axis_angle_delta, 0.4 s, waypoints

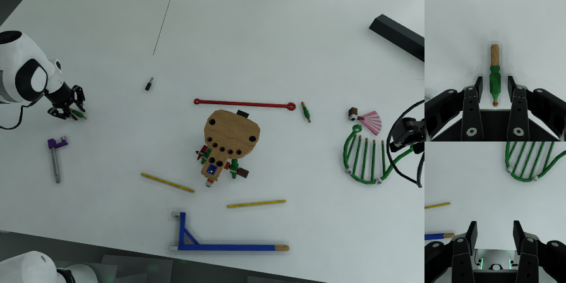R 409 -383 311, 0 0 -100, 5 -100 0, 48. L 557 579 13, 1 -1 -100, 93 -37 1, 41. Camera 140 8 756, 45 5 -89, 14 -99 1

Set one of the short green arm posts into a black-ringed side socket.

right position: 0.0 0.1 0.0; rotation: -0.66 0.75 0.07 0.4; gripper: 4.9
left position: -0.1 0.0 0.1; rotation: 0.00 0.36 0.93 0.6; gripper: 0.1
